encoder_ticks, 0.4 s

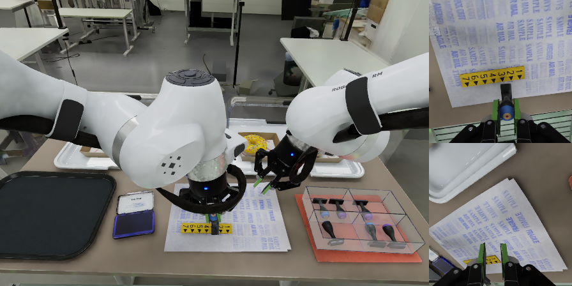R joints 47 -14 -18 -150 32 145 38, 373 -135 73, -2 41 -91, -53 -78 -34, 23. L joints -14 -12 -42 -141 -15 138 -44, 267 -7 89, 3 -12 -99, -2 -99 12, 23. Camera -65 3 573, 78 -1 -63, 1 -100 3
2581,1894,1848,337,2415,3699,2476,23,1890,1910,1565,449,1880,3619,1553,23

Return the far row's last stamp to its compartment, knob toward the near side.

2545,1845,1848,360,2434,3601,2647,24,1839,1901,1645,440,1705,3724,1747,0
